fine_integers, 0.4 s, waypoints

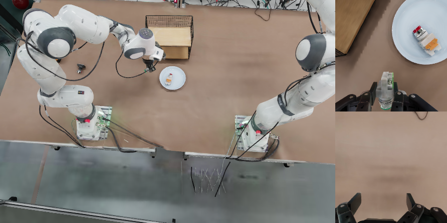R 574 -510 410, -5 -4 -100, 6 -100 4, 83. L 328 174 102, 4 4 -100, -81 -58 -5, 30. Camera -315 13 1209, 30 2 -95, 6 -100 0
57379,-51022,41007,30963,904,-860,8340,32788,17389,10242,-27481,14172,-253,2974

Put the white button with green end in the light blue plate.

57377,-51023,41009,30964,904,-860,8340,34611,3677,10818,-22693,21264,123,18
